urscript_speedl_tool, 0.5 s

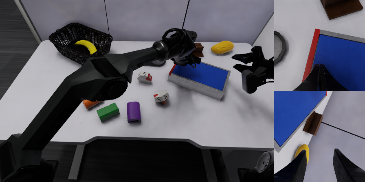R 371 399 464, -42 40 82, -41 -89 23, 36. L 186 464 545, 18 80 57, 95 1 -32, 0. Camera 536, -1 77 63, 100 1 0

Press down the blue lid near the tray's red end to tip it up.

speedl(in_tool([0.000, 0.000, 0.000, 0.00, 0.00, 0.00]), a=5) # right
rq_move(164) # right
speedl(in_tool([-0.019, 0.003, 0.029, 0.00, 0.00, 0.00]), a=5) # left
rq_move(255) # left
